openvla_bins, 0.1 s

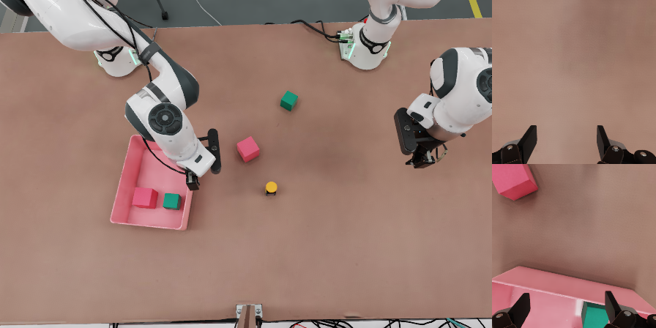R -160 25 928, 2 34 94, 14 93 -34, 85. L 490 -36 895, 2 33 94, -3 -94 33, 70. Camera 1054, -2 -33 -94

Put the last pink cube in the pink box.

135 123 130 128 127 124 245 128 128 128 128 128 128 201
